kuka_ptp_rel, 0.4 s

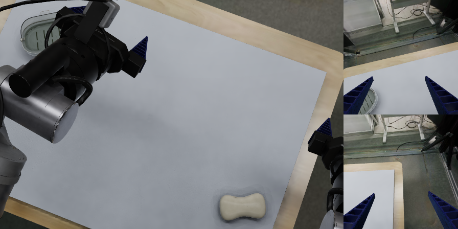R joints 3 -6 3 -123 -5 64 -85, 415 -224 202, 75 4 -67, 1 -100 -5, 103. L joints 1 16 1 -119 18 58 96, 444 238 226, 78 -14 -61, -22 -97 -6, 103. Camera 160 29 1125, 18 7 -98, 36 -93 0

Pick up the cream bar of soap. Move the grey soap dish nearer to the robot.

R: PTP_REL {A1 -1.32, A2 4.15, A3 5.87, A4 -2.79, A5 10.62, A6 13.46, A7 16.24}
L: PTP_REL {A1 -3.71, A2 11.44, A3 0.41, A4 3.44, A5 9.78, A6 6.68, A7 4.33}
